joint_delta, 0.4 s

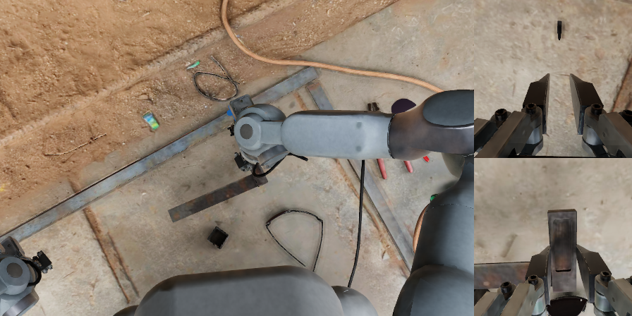R joints 0 65 -81 84 130 -31 49, 368 -66 72, -1 1 -100, 33 -94 -1, 24. L joints 53 -5 44 -114 -126 -6 -38, 179 402 110, 12 8 -99, 58 -81 1, 18. Camera 91 -1 1436, 21 -2 -98, -9 -100 0

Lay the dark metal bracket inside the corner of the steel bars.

R570488434363407395290476 L500500500500500500500501
